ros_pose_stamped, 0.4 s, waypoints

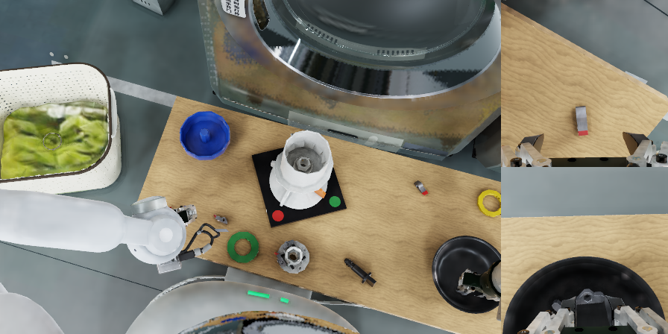R 319 -393 163, 0 0 -100, 1 100 0, 27. L 307 263 173, 30 17 -94, -49 87 0, 80. Camera 105 22 1264, 31 8 -95, 26 -97 0
right_pose: {position: {x: 0.3191, y: -0.3931, z: 0.1633}, orientation: {x: -0.006, y: -1.000, z: -0.001, w: 0.002}}
right_gripper: {position: 0.0272}
left_pose: {position: {x: 0.3074, y: 0.2627, z: 0.1731}, orientation: {x: -0.251, y: 0.952, z: 0.044, w: 0.167}}
left_gripper: {position: 0.0803}

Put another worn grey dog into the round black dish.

right_pose: {position: {x: 0.3194, y: -0.3953, z: 0.1488}, orientation: {x: -0.005, y: -1.000, z: 0.000, w: 0.001}}
right_gripper: {position: 0.0236}
left_pose: {position: {x: 0.3074, y: 0.2626, z: 0.1732}, orientation: {x: -0.251, y: 0.952, z: 0.044, w: 0.168}}
left_gripper: {position: 0.0812}
